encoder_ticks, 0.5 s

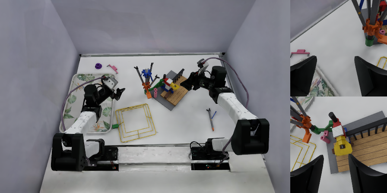R joints 2 75 48 1 -41 3, 358 -178 202, 64 68 -35, 59 -73 -35, 48. L joints -2 65 26 32 37 18, 345 200 197, 77 -63 -11, -63 -74 -21, 73. Camera -173 54 959, 50 0 -87, -1 -100 0
2069,2905,2592,2054,1579,2080,48,2022,2786,2343,2410,2465,2251,73

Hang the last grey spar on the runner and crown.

2044,2801,2567,1762,1757,2047,34,2189,2726,2377,2212,2724,2229,83
